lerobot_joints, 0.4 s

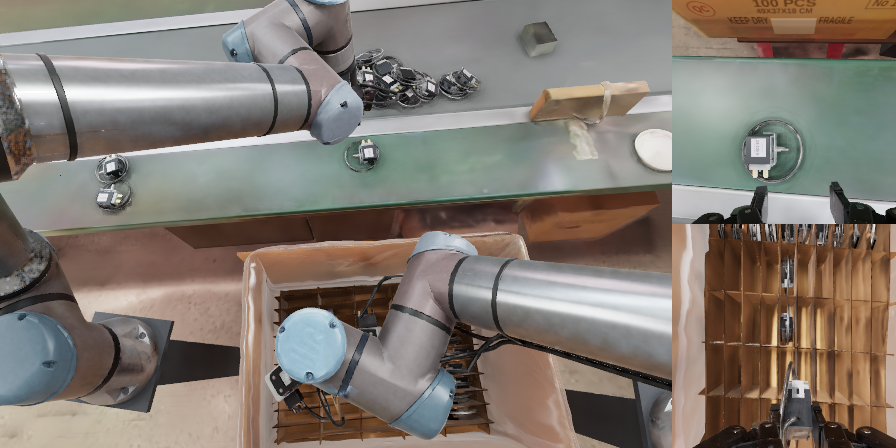R joints 161 -60 104 -134 -90 -30, 61 104 39, 0 0 -100, -98 -21 0, 27. L joints 44 -63 98 -127 -93 -60, 521 129 115, 1 -7 -100, -25 97 -7, 52. Camera 50 52 737, 35 10 -93, 12 -99 -6
{"right_j1.pos": 161.4, "right_j2.pos": -59.7, "right_j3.pos": 104.4, "right_j4.pos": -134.3, "right_j5.pos": -89.8, "right_j6.pos": -30.0, "right_grip.pos": 31, "left_j1.pos": 43.5, "left_j2.pos": -63.3, "left_j3.pos": 97.8, "left_j4.pos": -127.5, "left_j5.pos": -92.6, "left_j6.pos": -60.2, "left_grip.pos": 59}

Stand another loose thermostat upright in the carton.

{"right_j1.pos": 161.5, "right_j2.pos": -52.1, "right_j3.pos": 105.9, "right_j4.pos": -143.1, "right_j5.pos": -89.9, "right_j6.pos": -30.0, "right_grip.pos": 1, "left_j1.pos": 43.2, "left_j2.pos": -60.2, "left_j3.pos": 94.0, "left_j4.pos": -123.3, "left_j5.pos": -90.2, "left_j6.pos": -56.1, "left_grip.pos": 59}
